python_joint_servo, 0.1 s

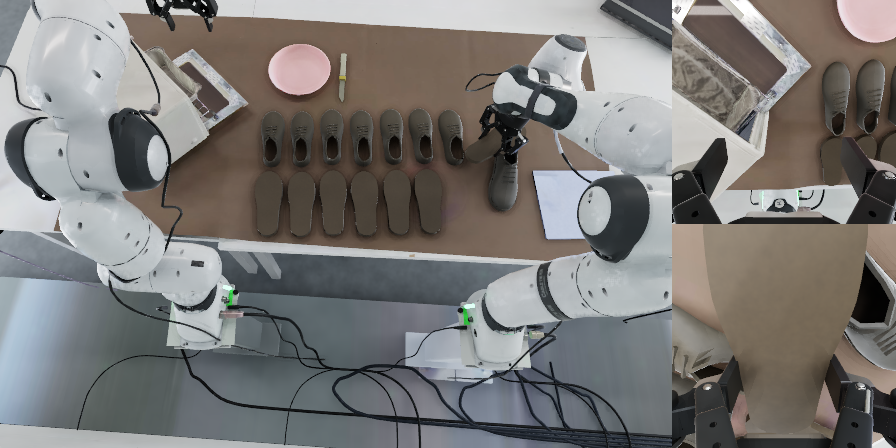R joints 19 -8 -20 -138 8 123 52, 434 -375 83, -15 15 -98, -82 -57 3, 64. L joints -4 2 1 -90 -2 89 1, 555 409 332, -8 -3 -100, 0 -100 3, 88. Camera -180 20 1085, 33 2 -94, 6 -100 0
right.servo_j([0.338, -0.142, -0.348, -2.417, 0.133, 2.155, 0.907])
right.gripper.move(0.064)
left.servo_j([-0.067, 0.039, 0.009, -1.566, -0.040, 1.547, 0.012])
left.gripper.move(0.088)

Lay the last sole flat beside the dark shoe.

right.servo_j([0.365, -0.239, -0.334, -2.491, 0.078, 2.130, 0.733])
right.gripper.move(0.025)
